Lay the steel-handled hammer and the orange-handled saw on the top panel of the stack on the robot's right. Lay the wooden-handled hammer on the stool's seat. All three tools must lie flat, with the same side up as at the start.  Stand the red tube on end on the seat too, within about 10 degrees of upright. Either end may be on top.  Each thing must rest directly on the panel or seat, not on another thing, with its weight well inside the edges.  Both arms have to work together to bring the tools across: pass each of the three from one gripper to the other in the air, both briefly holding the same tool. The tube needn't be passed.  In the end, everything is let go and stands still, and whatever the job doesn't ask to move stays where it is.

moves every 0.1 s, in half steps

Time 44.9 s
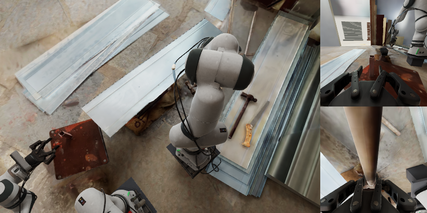C571 R564785388465593486531498405035e549636325 L358763289563520575576500435060e386691159

R406412455507496490490 L508454499491512508500
R404416455506498489490 L515448506488514509500
R397422457506500492490 L527436520486518512500
R396426462504500491490 L532430527488520513500
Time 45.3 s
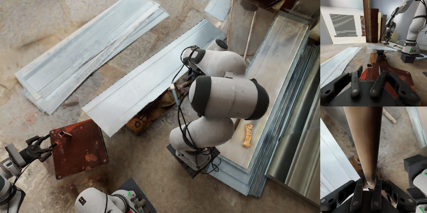C571 R543769379472595489532499405035e550628297 L363751291569530565568501427060e387680163

R393432462506502492490 L539432532488518513500
R390432460504502491490 L540434530489518512500
R388434459505504494490 L543434530489518512500
R388436463503504492490 L543434532490518513500
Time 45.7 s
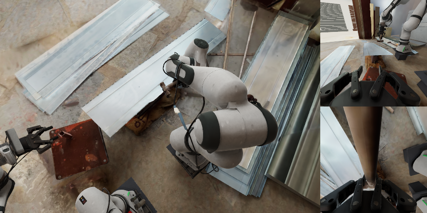C571 R521755371477597493531500405035e553629276 L372736298574542552557501418060e388668170

R383442462505504494490 L544436535490518513500
R380444460502504494490 L545440536492518511500
R381446458504504495490 L546444539492518511500
R383446459502504494490 L546444542492516511500
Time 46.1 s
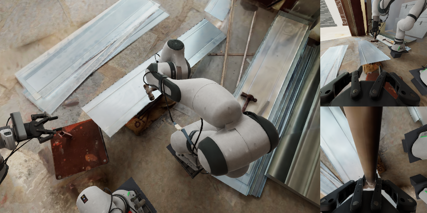C571 R497745362482598495528500404035e553631266 L382724307576551540546501411060e390660179

R380448463504504495490 L546448545493516512500
R378448459502504494490 L548450546493516512500
R378452459502504494490 L549458552493516512500
R378456459502504494490 L549460554493514512500
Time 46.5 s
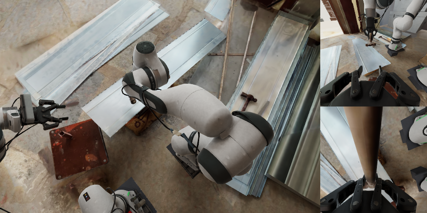C571 R472735353487599498525501403035e551631266 L393715317575560528535501406060e392653190

R376458462502504494490 L550470557493514512500
R377458460502504494490 L551474556495514514500
R382460461500504493490 L554488558496512512500
R392464464501504496490 L557496558496510512500
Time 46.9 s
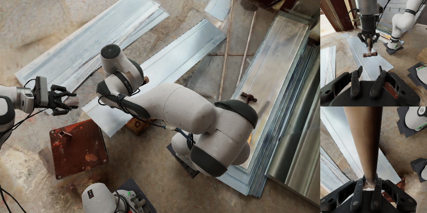C571 R448728344492600499523501403035e544629272 L406710329572567519525500403060e393649202

R419474474501504496490 L557514550496506509500
R439480482 L555524544497506508500
R473488492 L546532529499504504500
R490492500 L537534520
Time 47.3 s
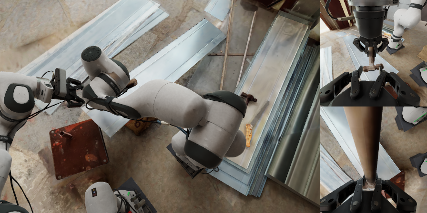C571 R438726341494600499521500402035e539628277 L418715337570570514521500402060e395647210

R502496504 L524530511
R499494502 L520522507
R497494500 L509510504
R497494500 L500504503
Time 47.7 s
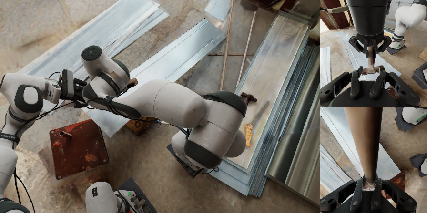C571 R438725341494600499521501402035e539628277 L422719338569570515521500402060e395647211

R497496500 L494500501
R497496500 L494500501
R497496500 L496498502
R497496500 L496498502
L496498502
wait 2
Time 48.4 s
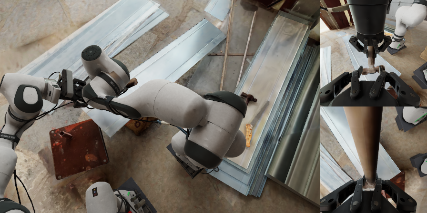C571 R437725341493600499521501402035e539628277 L422719339569570515521500402060e395647211

hold
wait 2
L513516502
L528530506
L540542510
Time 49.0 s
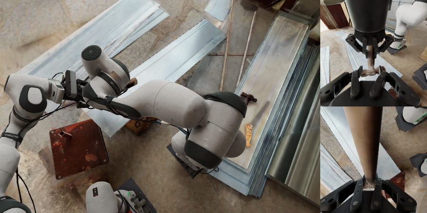C571 R437725341493600499521501402035e539628277 L425723339569571514521499402060e395647213

L537540510
L531534508
L530530507
L519520504500500503460
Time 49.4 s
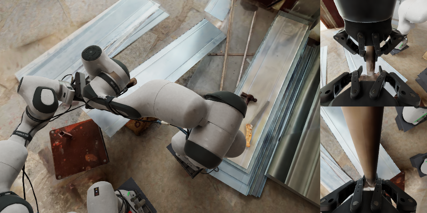C571 R437725341493600499521501402035e539628277 L432729341569571514521499402059e394648215

L506510502500500503460
L496500499502500501460
L498498499501500498460
L501500498501500498462
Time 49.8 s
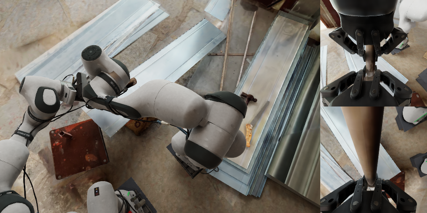C571 R437725341493600500521501402035e539628277 L432730341568571514521500402031e395647215

L502498501501500498469
L502498501501500498469
R501500498498500499525 L502498501501500498469
R501500498498500499525
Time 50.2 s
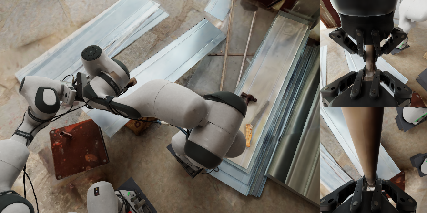C571 R437725341493600499521501402038e539628277 L432730341569571514521500402031e395647215

R501500498498500499525
R502504501500500500518 L502496501
R504480501501500498508 L502496501
R506452502
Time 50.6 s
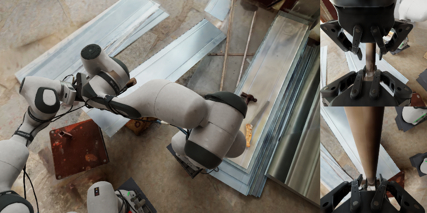C571 R437722341493600500521501402060e540628276 L432730341569571515521500402031e395648215

R523420510501502496500 L484498495
R538410519502504491500 L466498489
R567418538502506484500 L434496468499498502490
R584430548502508477500 L417496450499498504490
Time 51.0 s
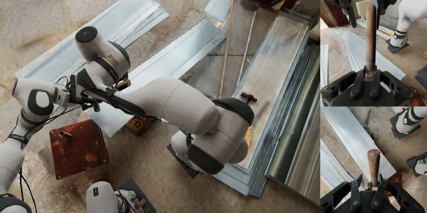C571 R447704347501600501518501402060e542629273 L422730337568572515522500403031e395647211

R591454556504510475500 L412496421497498510490
R585468554504510475500 L417496400495498514490
R564486541502508481500 L428498386495496516490
R546490532501506488500 L435502384497496518490
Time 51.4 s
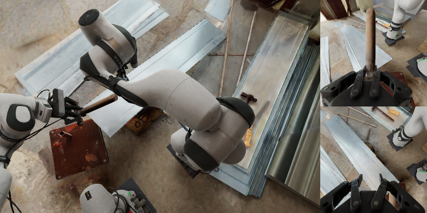C571 R463698356516599502511501401060e541628274 L405730317560579515525500403031e401643197

R519496514502502494500 L439508382496496519490
R508500506 L438508383494496518490
R498502499 L433512390493494520490
L431518393494494521490
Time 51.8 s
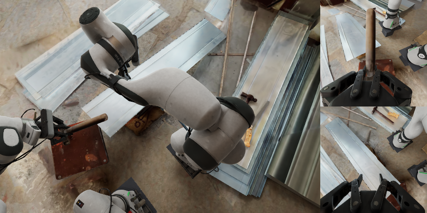C571 R465697357517598503511501401060e541628274 L390733294548587513528499404031e411642181

L429536399493492522490
L429546404493492522490
L437574420492486524490
L450590433492482524490
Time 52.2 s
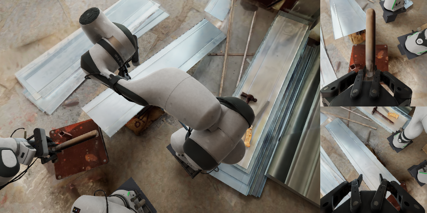C571 R465697357518598503511501401060e541628274 L375744275532594512537499407031e418642173

L471616456492482521490
L480628470492482517490
L488622489494488511490
L494612495497492508490
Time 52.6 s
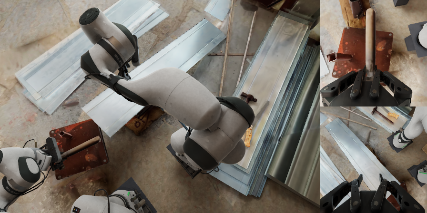C571 R465697357518598503511501401060e541628274 L372769269521597510547499412031e417639180

L496578499
L496552499
L496520499
L494506498
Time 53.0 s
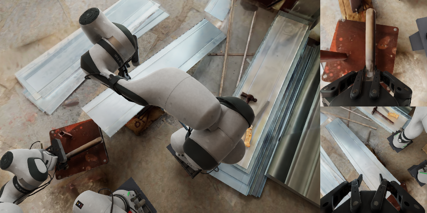C571 R465697357518598503511501401060e541628274 L372778269520597511548500412031e413639186

hold
hold
hold
hold
hold
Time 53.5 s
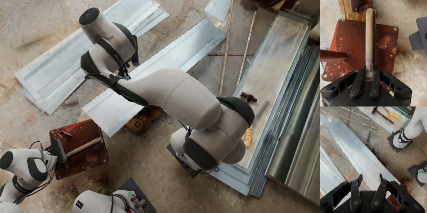C571 R465697357518598503511501401060e541628274 L372778269519598510548500412031e413638187

hold
L501506498
L501512498
L500514500
L499514502
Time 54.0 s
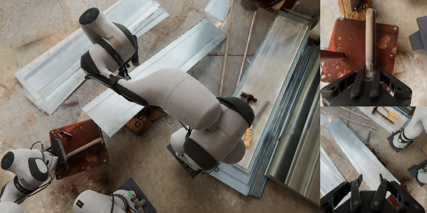C571 R465697357518598503511501401060e541628274 L372780269520598510548500412031e412639188

L499514502
L497514500
L499514502
L499514502
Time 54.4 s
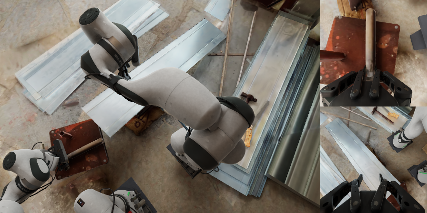C571 R465697357518598503511501401060e541628274 L372782269520598510548500412031e410639189

L499512502
L499512502
L497514500
L497514500
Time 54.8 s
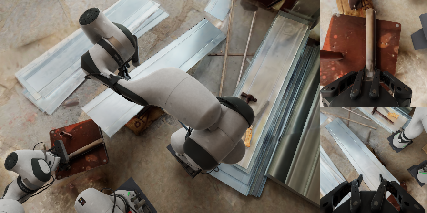C571 R465697357518598503511501401060e541628274 L372784269520598510548500412031e409640190

L498512503
L498512503
L499514502
L500500500
